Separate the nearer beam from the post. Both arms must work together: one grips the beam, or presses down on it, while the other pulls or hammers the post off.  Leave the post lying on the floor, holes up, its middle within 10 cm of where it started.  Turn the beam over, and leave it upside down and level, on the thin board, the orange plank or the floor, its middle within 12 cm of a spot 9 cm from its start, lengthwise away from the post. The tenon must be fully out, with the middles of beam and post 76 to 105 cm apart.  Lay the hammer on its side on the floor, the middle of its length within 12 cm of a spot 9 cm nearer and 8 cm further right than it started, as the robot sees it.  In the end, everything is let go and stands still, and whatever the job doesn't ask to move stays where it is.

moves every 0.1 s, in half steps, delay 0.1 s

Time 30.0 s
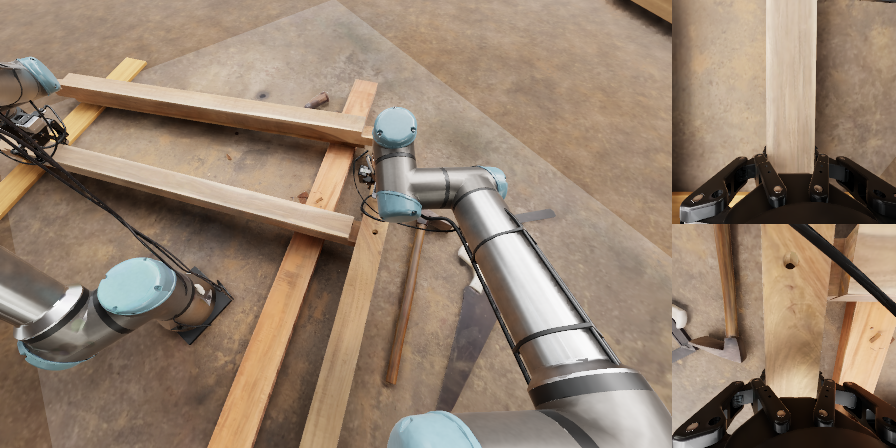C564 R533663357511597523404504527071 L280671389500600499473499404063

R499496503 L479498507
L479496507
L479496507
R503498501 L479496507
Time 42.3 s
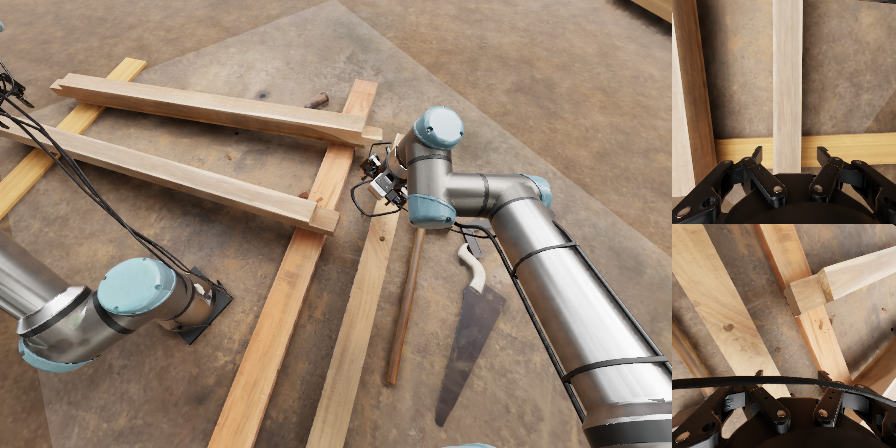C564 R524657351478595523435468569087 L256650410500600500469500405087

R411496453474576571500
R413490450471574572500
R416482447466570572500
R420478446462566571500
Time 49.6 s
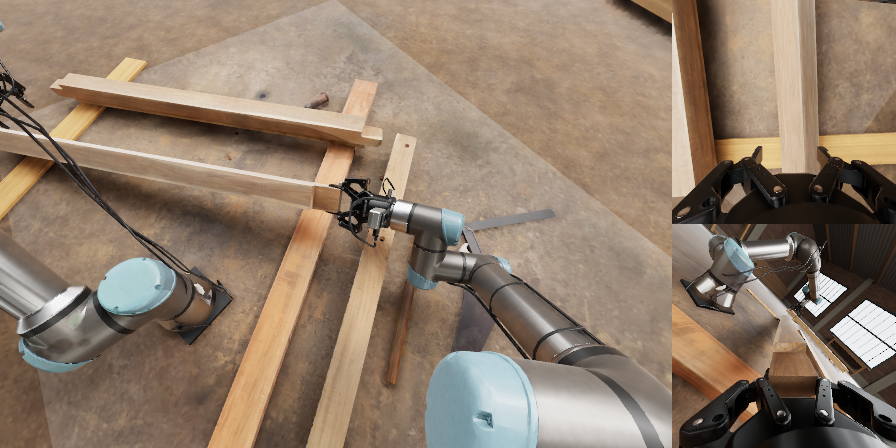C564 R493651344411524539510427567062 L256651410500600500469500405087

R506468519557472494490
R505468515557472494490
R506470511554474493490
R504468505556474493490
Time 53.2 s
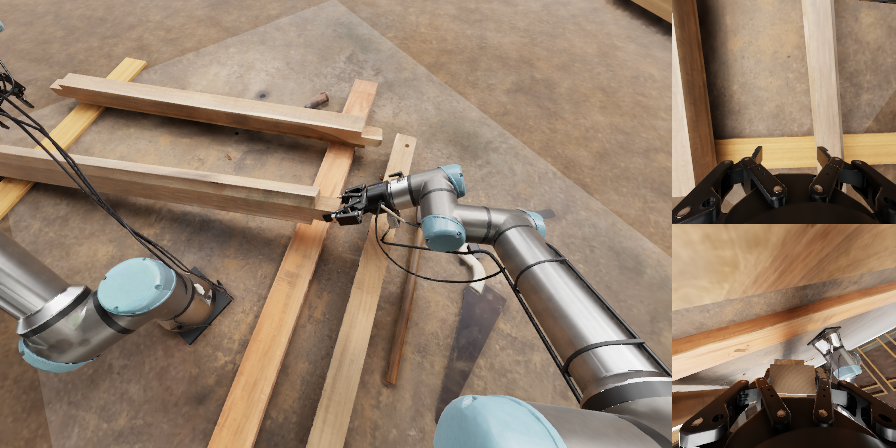C564 R492656335411546501479462410062 L256651410500600500469500405087

R499538498528490476490
R499536498526490477490
R499536498526490477490
R499536498526492477490
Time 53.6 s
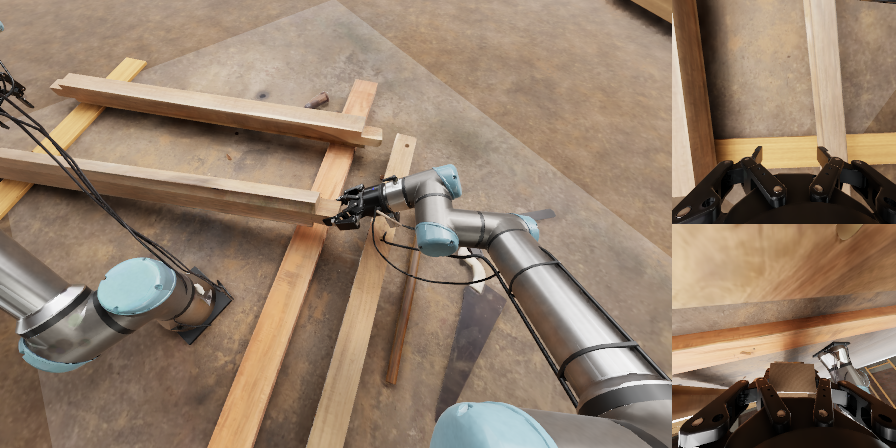C564 R492660335416555504480475405062 L256651410500600500469500405087

R499534498522494478490
R497532499521494481490
R497530499519496481490
R497526499516496484490
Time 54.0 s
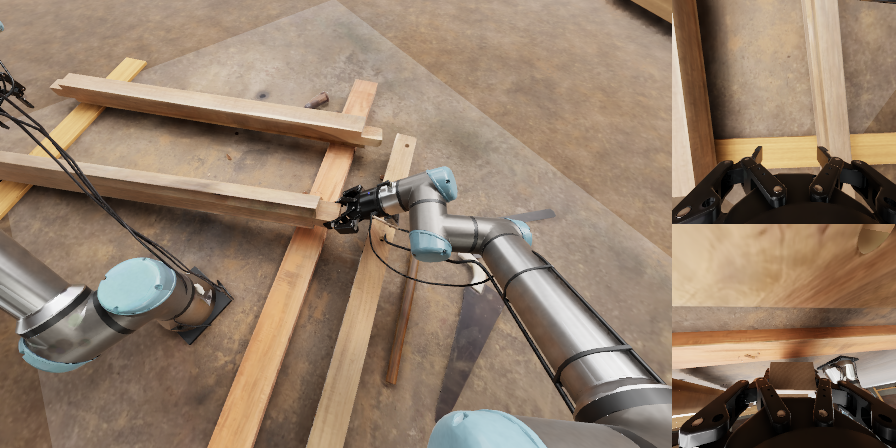C564 R492664336422562508481487403062 L256651410500600500469500405087

R497524499513496488490
R497522497510498491490
R497520497508498493490
R497518497506498494490
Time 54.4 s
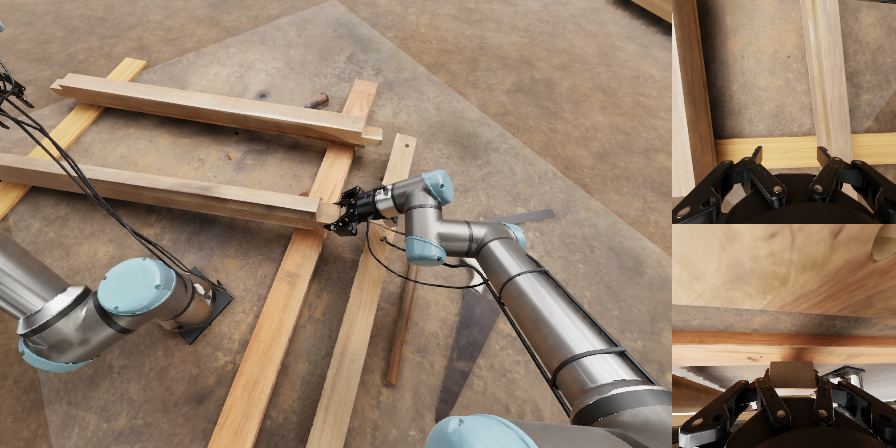C564 R492667336425565511481495402062 L256651410500600500469500405087

R497516497505498494490
R497516497505498494490
R497514497
R497514497
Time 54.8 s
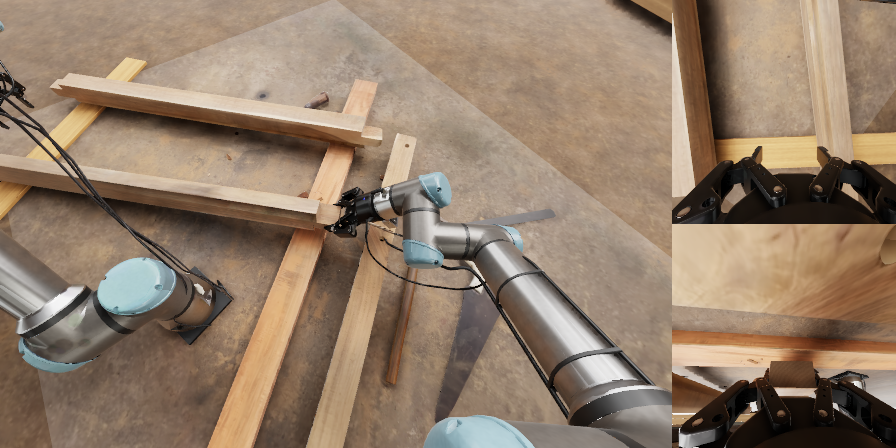C564 R493668336427567512482498402062 L256651410500600500469500405087

R497514497503500497490
R496514495
R496514495
R496514495
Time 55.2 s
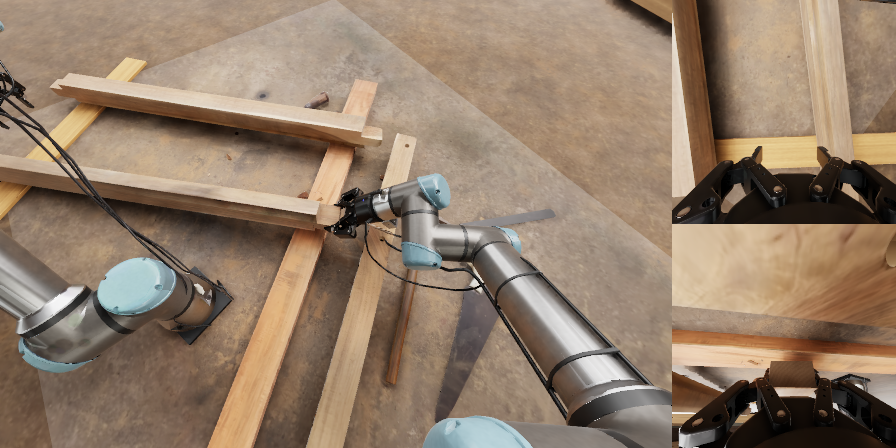C564 R493669336428568513482500402062 L256651410500600500469500405087

R494514495
R495514497
R495516497
R496518495
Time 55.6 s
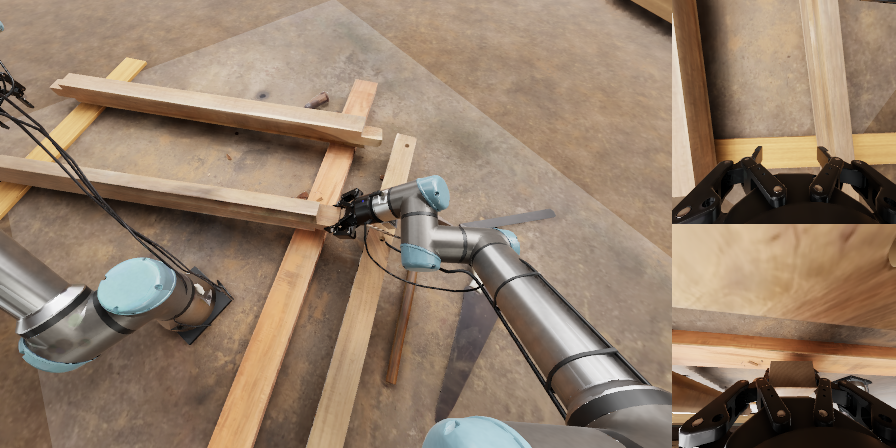C564 R493670336428568514482501402062 L256651410500600500469500405087

R496518495
R496516495
R496514495
R496512495
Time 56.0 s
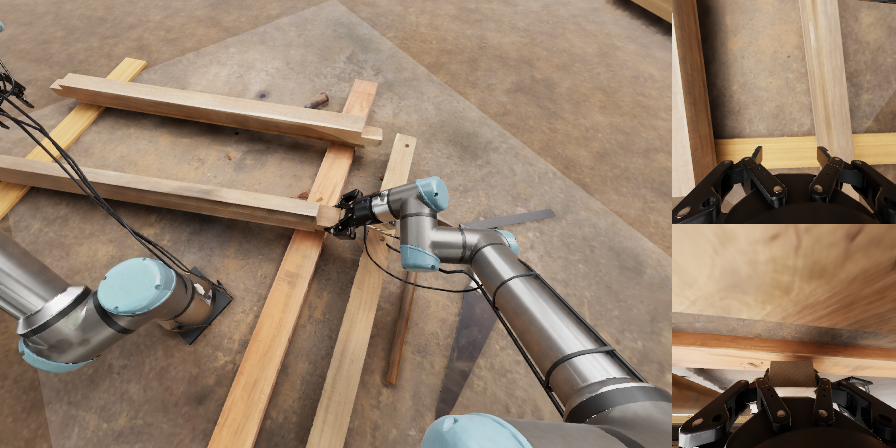C564 R493671336428568514482501402062 L256651410500600500469500405087

R496510495
R497508497
R497506497
R497504497
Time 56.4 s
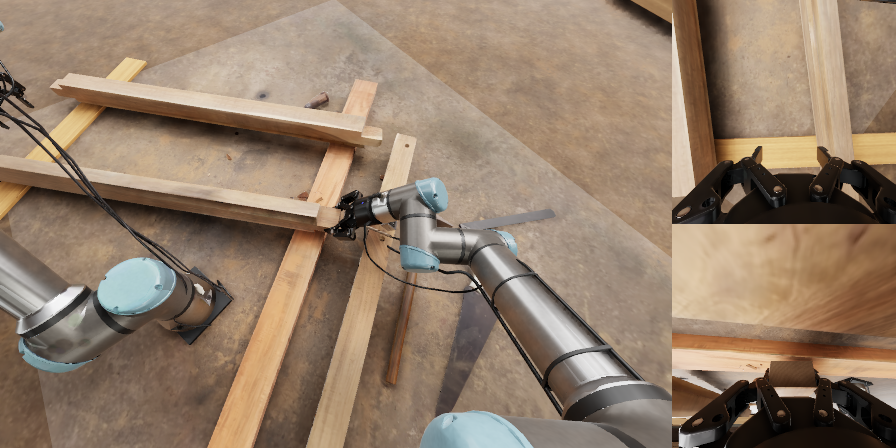C564 R492672336428568514482500402062 L256651410500600500469500405087

hold
hold
hold
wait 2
R501498502501500502525
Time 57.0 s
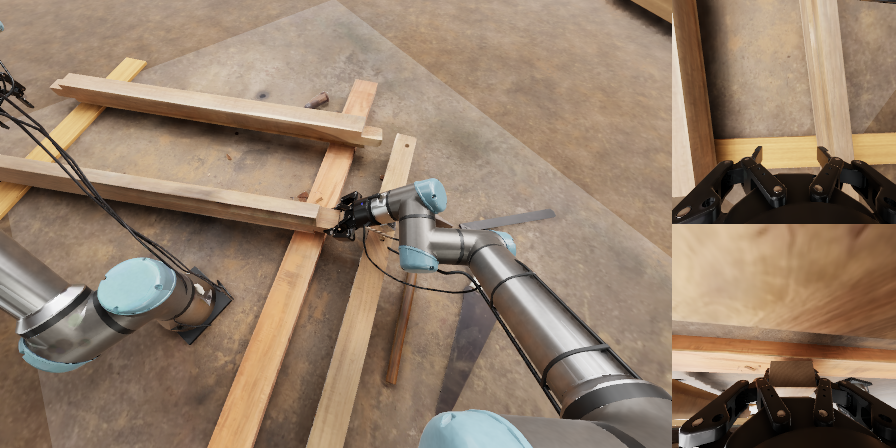C564 R492673335428568513482500402062 L256651410500600500469500405087

R501498502501500502525
R501498502501500502525
R501498502500500500525
R504502501500500500520
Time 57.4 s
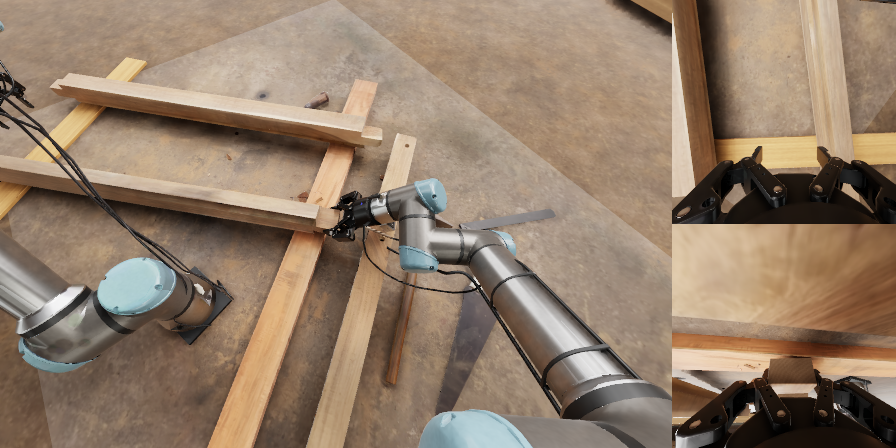C564 R492672335427567513482500402075 L256651410500600500469500405087

R504502501
R504502501
R504502501
hold
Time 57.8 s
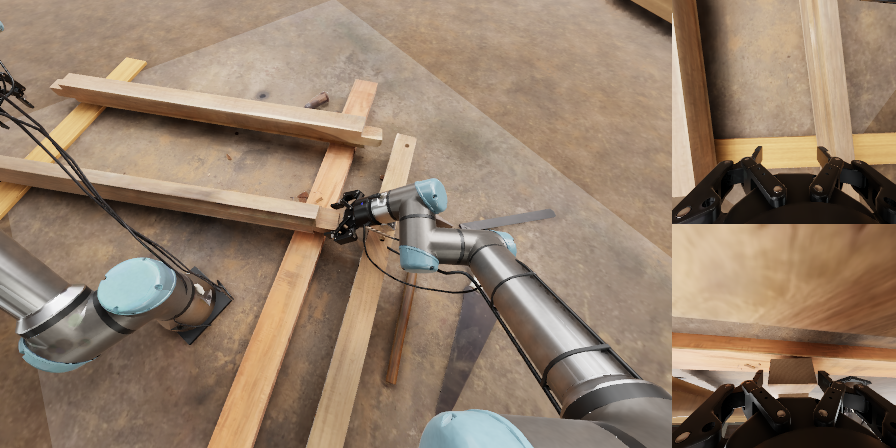C564 R492672335427567513482500402087 L256651410500600500469500405087

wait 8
R505480503
R523430505
R545360503
R568288497
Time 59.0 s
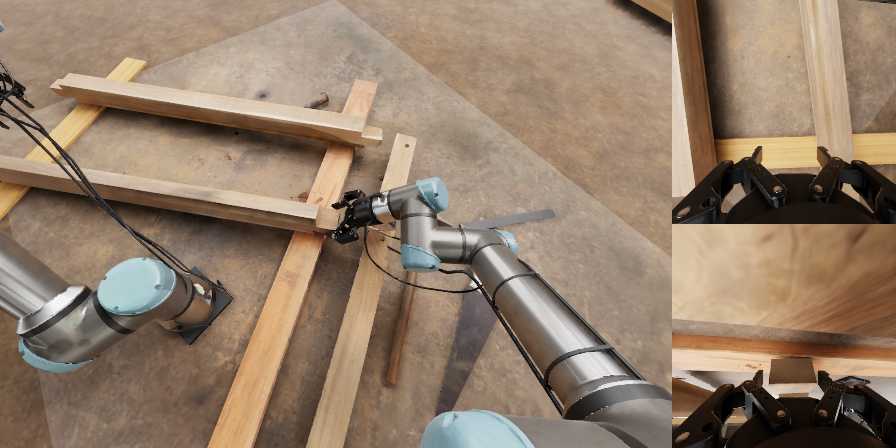C564 R493670336427567513482499402087 L256651410500600500469500405087

R582242482
R567288481
R562298470
R547340468
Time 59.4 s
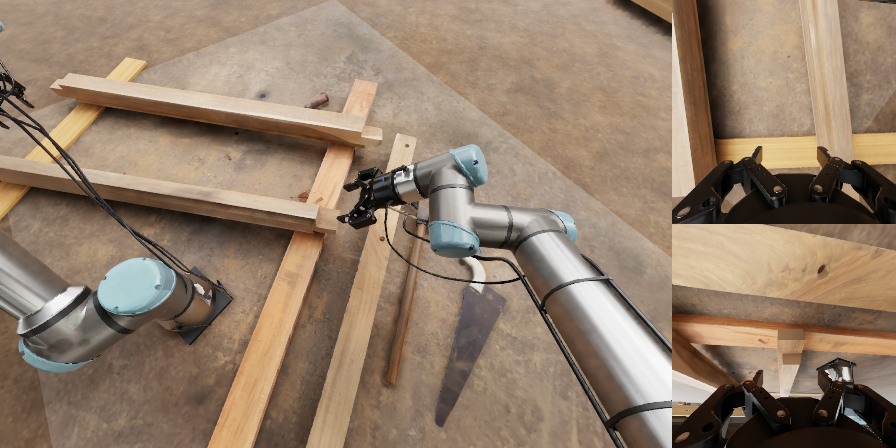C564 R502642334427567513482499402087 L256651410500600500469500405087

R532386475
R520426483
R512458490
R506476494
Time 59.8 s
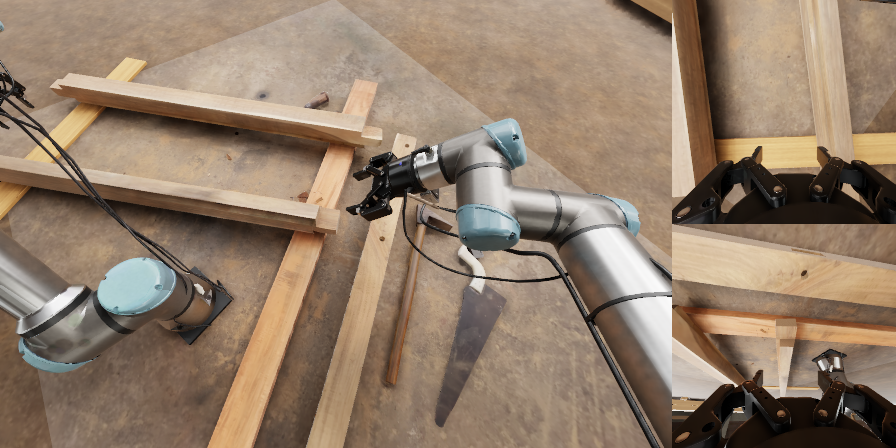C564 R506630332427567513482499402087 L256651410500600500469500405087

R503488497
hold
hold
R499506503
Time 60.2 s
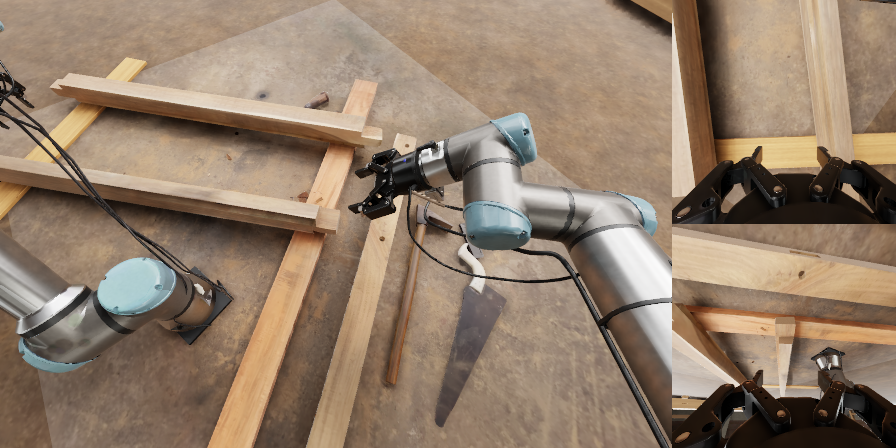C564 R507627331427567513482500402087 L256651410500600500469500405087

R499508503
R499508503
R498508501
R498508501
R497506499
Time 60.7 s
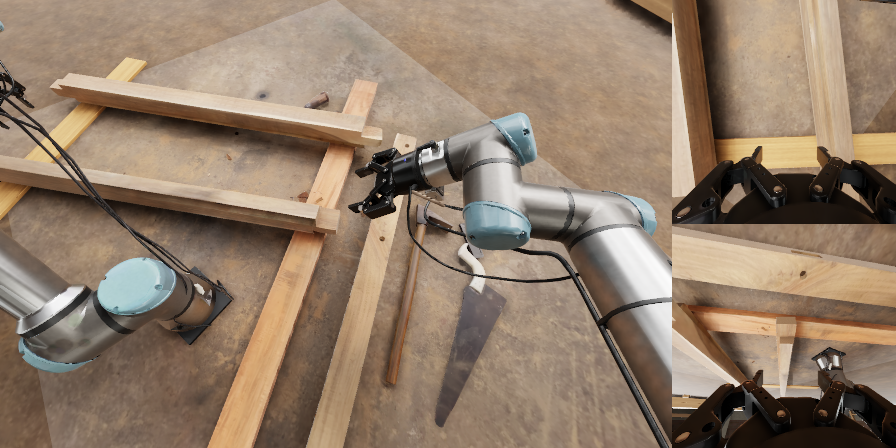C564 R507627332427567514482500402087 L256651410500600500469500405087

R497504499
hold
hold
hold
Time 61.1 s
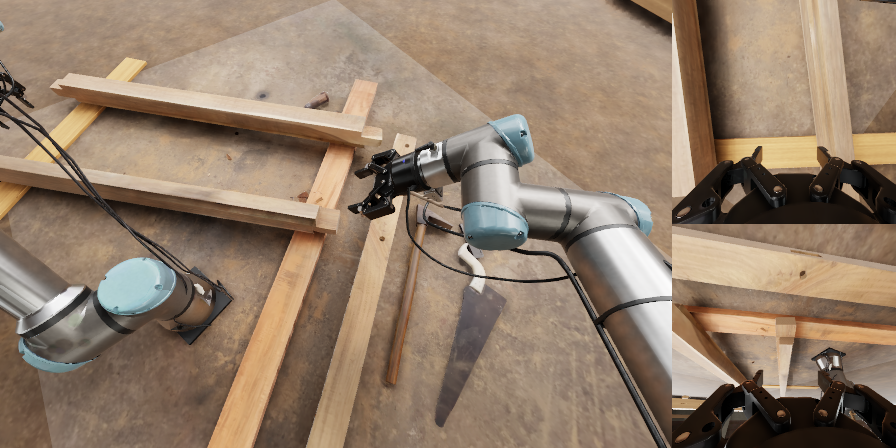C564 R506628331427567513482500402087 L256651410500600500469500405087

hold
hold
hold
hold
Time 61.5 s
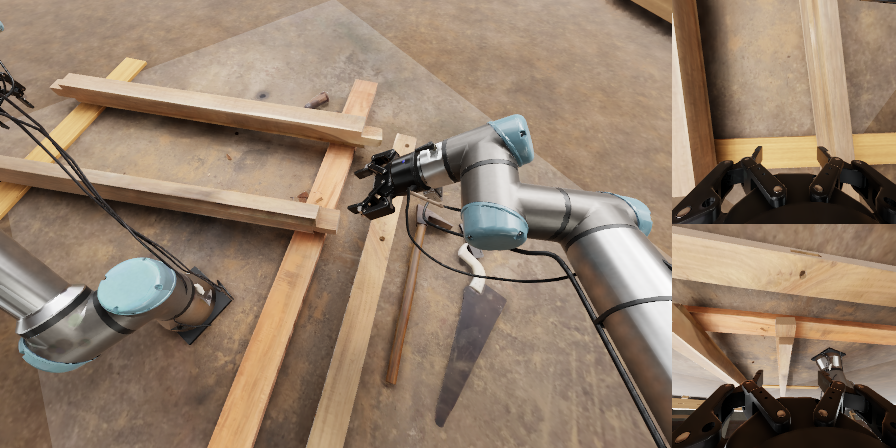C564 R506628331427567513482500402087 L256651410500600500469500405087

hold
hold
hold
hold
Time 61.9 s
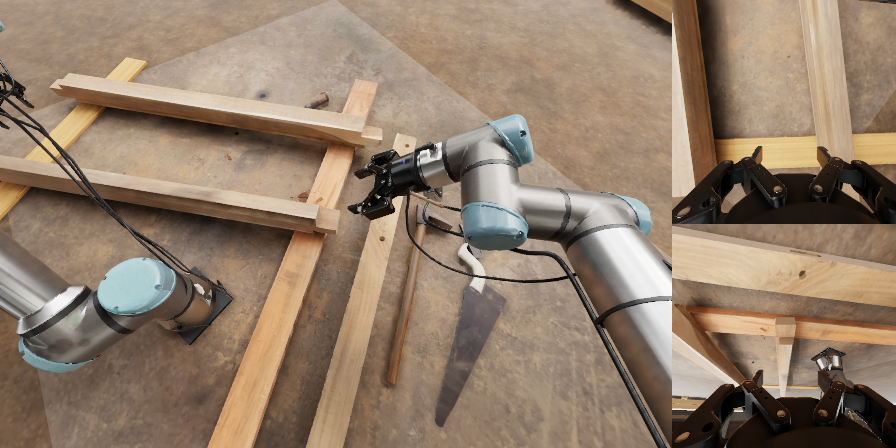C564 R506628331427567513482499402087 L256651410500600500469500405087

hold
hold
hold
hold
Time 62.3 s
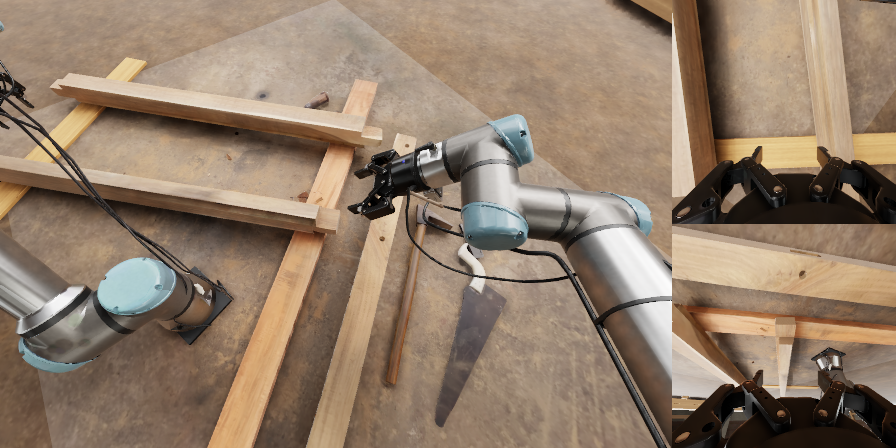C564 R506628331427567513482500402087 L256651410500600500469500405087

done
